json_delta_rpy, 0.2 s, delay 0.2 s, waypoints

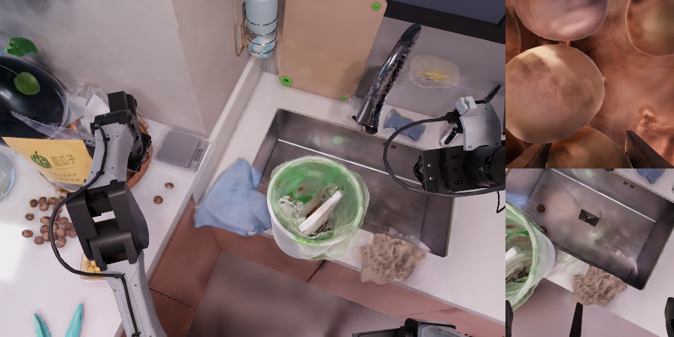R 283 -295 315, 45 -1 -89, 2 -100 2, 98. L 528 353 27, 19 23 -96, 92 -38 10, 45. Camera 54 56 842, 45 -3 -89, -10 -99 -2

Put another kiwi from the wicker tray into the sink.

{"right": {"position": {"x": -0.1, "y": 0.1, "z": 0.1}}, "left": {"position": {"x": 1.5, "y": 2.1, "z": 51.1}, "rotation": {"roll": 0.3, "pitch": -1.1, "yaw": -0.7}, "grip": 0.44}}
